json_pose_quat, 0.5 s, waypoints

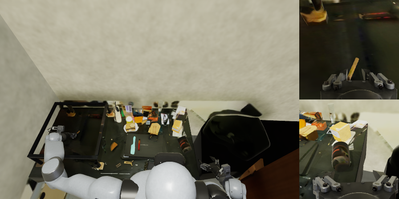R 291 -328 163, 77 22 -60, 25 -97 -3, 90. L 535 706 34, 57 -5 -82, -9 -100 0, 35. Camera -99 58 1276, 64 0 -77, 1 -100 0
{"right": {"position": [0.291, -0.328, 0.163], "rotation": [0.070, -0.889, -0.108, -0.439], "gripper": 0.090}, "left": {"position": [0.535, 0.706, 0.034], "rotation": [0.012, 0.953, -0.043, 0.301], "gripper": 0.035}}

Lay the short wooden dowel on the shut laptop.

{"left": {"position": [0.551, 0.707, 0.011], "rotation": [0.010, 0.953, -0.040, 0.300], "gripper": 0.036}}
